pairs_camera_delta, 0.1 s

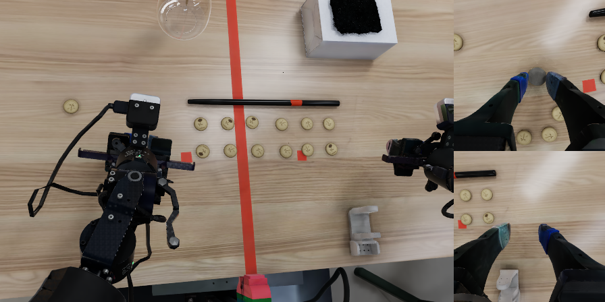R 303 -9 714, -20 -30 93, 97 5 22, 33. L -141 -18 676, -14 -36 92, 97 13 20, 23. Camera 701, 23 -21 -95

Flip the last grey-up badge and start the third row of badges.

R: position x=+0 y=+0 z=+0 rotation rx=+0.1 ry=+0.0 rz=-0.1 | L: position x=-3 y=+2 z=-1 rotation rx=-0.3 ry=-0.5 rz=-0.4 grip=-11
